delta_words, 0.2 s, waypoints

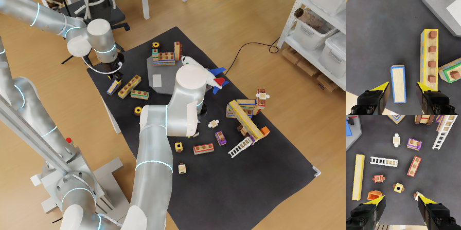R 57 1043 528, 0 100 0, 56 0 -83, 57. L -314 1186 908, 1 100 1, 81 0 -58, 46. Camera 1260, 0 87 50, 100 0 0

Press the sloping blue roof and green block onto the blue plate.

R right 0 open 1 L left 10 down 8 away 2 ccw 3 open 1
